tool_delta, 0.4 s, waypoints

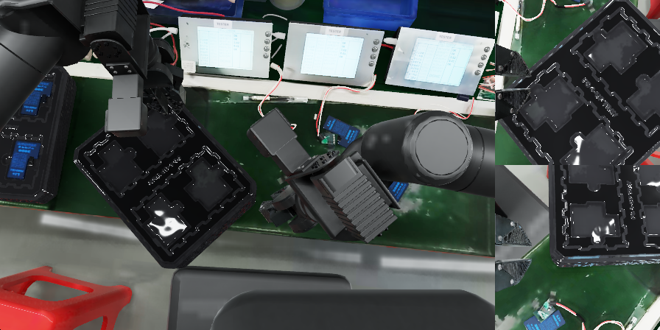R 48 672 99, -28 96 9, 74 15 65, 17. L -134 666 267, 10 99 -7, -100 10 -2, 17. Camera 844, 0 97 23, 100 0 0

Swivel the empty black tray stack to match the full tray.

R502486504501497499499 L483493502482498532499
